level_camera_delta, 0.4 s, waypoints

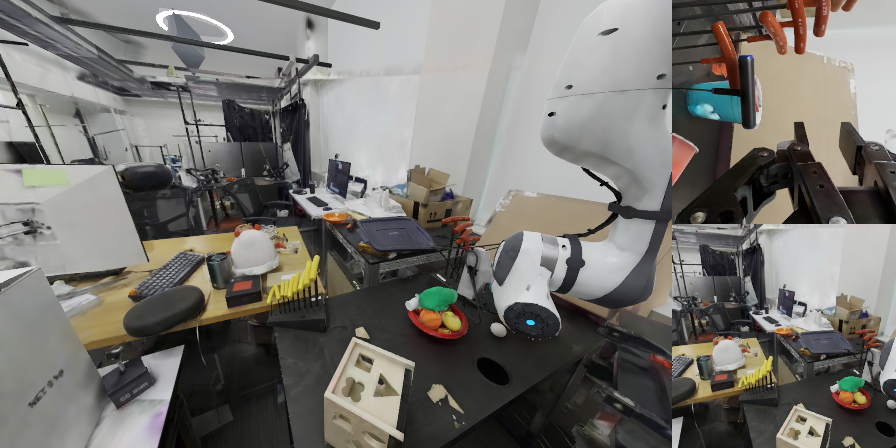R 509 324 550, 54 16 82, 13 -99 11, 27. Camera 564, 0 35 94, 100 -1 0

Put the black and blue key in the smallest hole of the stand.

R500501500500500500499
